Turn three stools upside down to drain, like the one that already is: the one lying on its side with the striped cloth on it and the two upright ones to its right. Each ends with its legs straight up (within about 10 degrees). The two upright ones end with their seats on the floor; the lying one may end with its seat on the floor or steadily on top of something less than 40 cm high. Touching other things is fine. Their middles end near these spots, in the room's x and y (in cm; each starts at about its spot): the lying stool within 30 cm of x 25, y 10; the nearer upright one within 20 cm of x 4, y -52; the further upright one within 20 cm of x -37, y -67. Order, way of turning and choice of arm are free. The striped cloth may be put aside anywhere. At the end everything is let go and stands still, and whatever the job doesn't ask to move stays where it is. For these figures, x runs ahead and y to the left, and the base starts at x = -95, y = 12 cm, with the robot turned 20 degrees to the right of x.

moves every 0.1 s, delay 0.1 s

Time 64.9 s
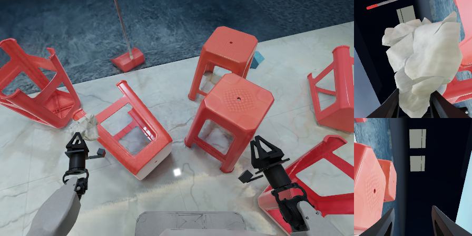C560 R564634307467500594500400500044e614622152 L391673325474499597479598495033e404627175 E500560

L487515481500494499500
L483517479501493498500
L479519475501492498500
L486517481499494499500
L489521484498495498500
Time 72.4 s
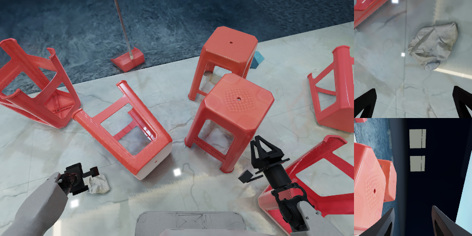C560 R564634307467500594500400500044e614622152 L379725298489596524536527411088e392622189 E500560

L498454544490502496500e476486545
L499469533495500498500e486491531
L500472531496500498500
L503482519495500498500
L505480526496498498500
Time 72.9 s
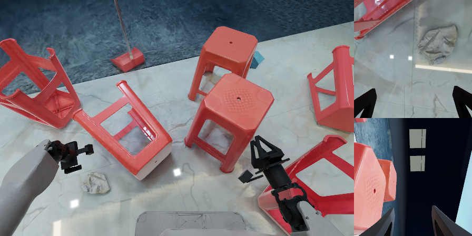C560 R564634307467500594500400500044e614622152 L380709312494599510534512407088e384617205 E500560

L503483525498497499500
L506480531498497499500
L505483525498498499500
L508483529499497499500
L510483532499496499500
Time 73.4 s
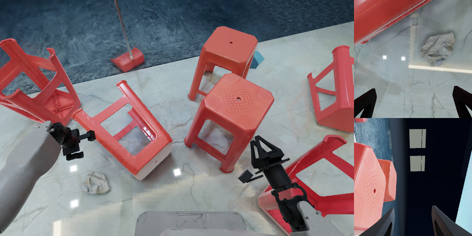C560 R564634307467500594500400500044e614622152 L382701324496600505539507408088e385617217 E500560

L513483534499495499500
L510487526501497499500
L510489526501496500500
L513492527500494501500
L517489534501494500500
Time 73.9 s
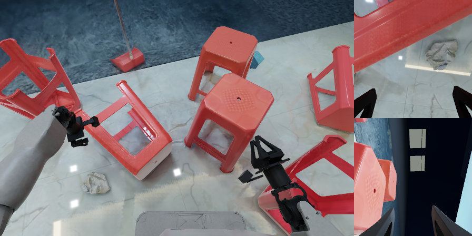C560 R564634307467500594500400500044e614622152 L387695336495600503546505411088e389619228 E500560

L515490527502496499500
L514491526503495500500
L514494526502494501500
L516493531502493501500
L516493525502495499500
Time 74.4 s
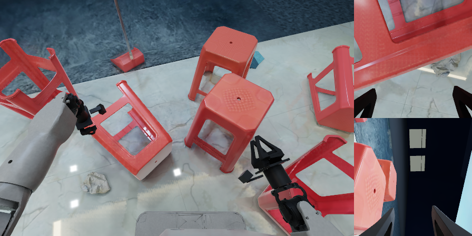C560 R564634307467500594500400500044e614622152 L393692348493600505553508416088e394621238 E500560

L516492526502495500500
L517495527502493501500
L518493533503492501500
L517494525502496499500
L516494524502496500500e522507519
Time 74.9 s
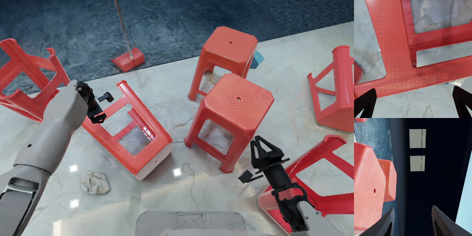C560 R564634307467500594500400500044e614622152 L401688361492599508561511422088e402623249 E500560

L513495523502494501500e525508519
L514497522502494500500
L519497519501497499500
L513497516501497500500
L507498513501497501500
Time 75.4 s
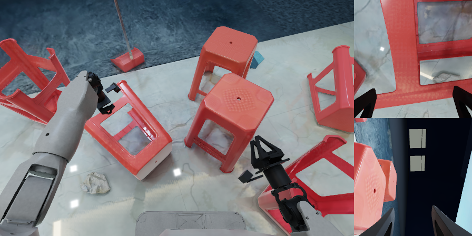C560 R564634307467500594500400500044e614622152 L408686371491599510566514426088e412625258 E500560

L505498510501497501500e517506508
L504499508e518508506
L509502507501498499500
L512504505
L506501505
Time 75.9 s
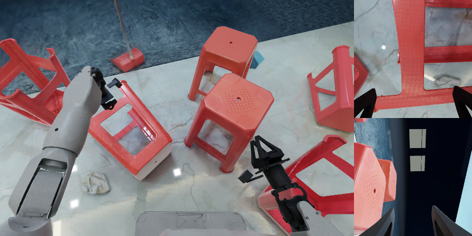C560 R564634307467500594500400500044e614622152 L411685376489599511569515429088e418626262 E500560

L503498507501498500500e514504506
L501498505e512505504
L504502501
L507505498
L503504498
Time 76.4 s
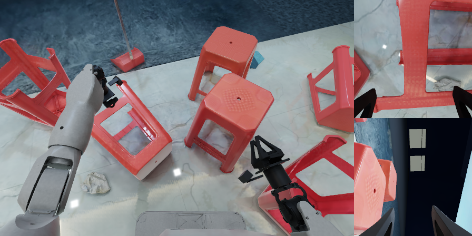C560 R564634307467500594500400500044e614622152 L410683378488598512570517431088e421626264 E500560

L501503499
L501503499
L500502499
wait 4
L498516501
L495531503
L497528502
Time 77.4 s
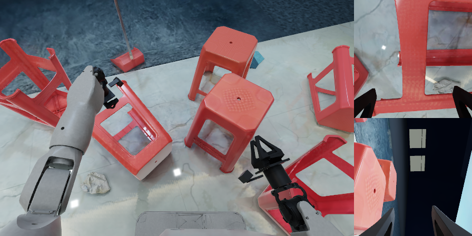C560 R564634307467500594500400500044e614622152 L408689378488598512571517431088e424627265 E500560

L501527502
L498528507e521501513
L495534507500499500500e524498518
L501526504
L504524504
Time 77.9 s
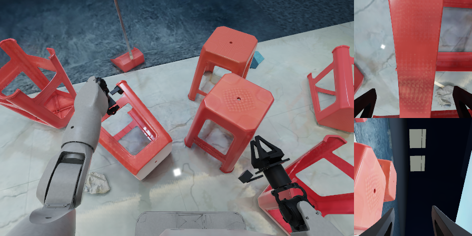C560 R564634307467500594500400500044e614622152 L406703379488599511571516432088e431627269 E500560

L499523507
L497522506
L499518504
L501514505
L500511505
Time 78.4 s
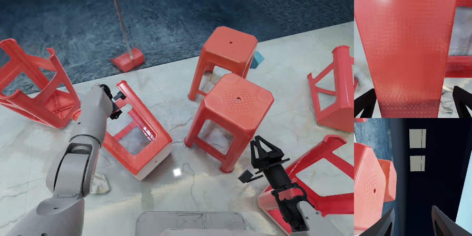C560 R564634307467500594500400500044e614622152 L406715380488599510571516431088e436624275 E500560

L500508506
L500506505
L500505504
L500505504
L499506504
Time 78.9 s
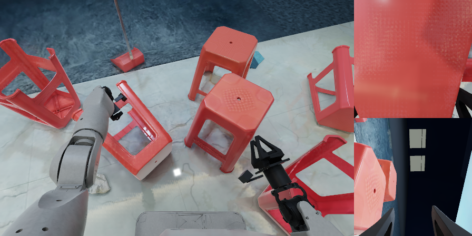C560 R564634307467500594500400500044e614622152 L405720381488599510571516431088e438621280 E500560

L500505504
L501501505
L501498504
L500498504
L499499502
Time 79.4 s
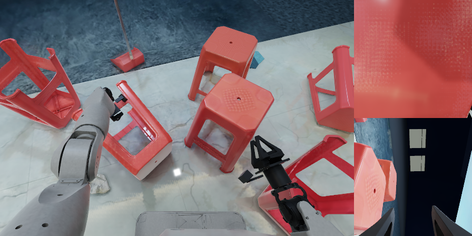C560 R564634307467500594500400500044e614622152 L405722381488599510571516431088e439618283 E500560

L500499502
L500499502
L499499502
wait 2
L500500501500500500460
L500500501500500500460
L500500501500500500460
L500501500500500500460
